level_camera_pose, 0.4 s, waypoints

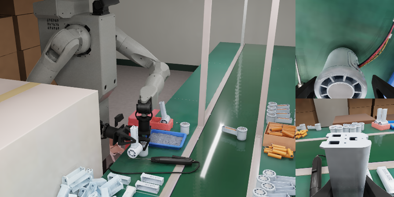R -58 717 1412, 92 9 -39, -39 5 -92, 30. L -19 830 1568, -1 100 -1, 8 1 100, 70. Camera 883, 0 34 94, 100 0 0
R485679603592509461461505408030 L495707642499600499508501600070

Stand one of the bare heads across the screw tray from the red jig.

R485679603592509461461505408018 L495698642500600500508500600072
